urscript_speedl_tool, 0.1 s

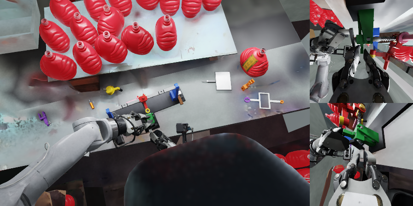R -9 991 198, -73 20 65, 45 86 23, 11. L -26 932 244, 80 51 33, -35 -5 93, 8. Camera 1042, 0 95 32, 100 0 0

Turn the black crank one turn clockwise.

speedl(in_tool([0.000, 0.000, 0.000, 0.00, 0.00, 0.00]), a=5) # right
rq_move(255) # right
speedl(in_tool([0.000, 0.000, 0.000, -0.01, -0.04, 0.00]), a=5) # left
rq_move(255) # left
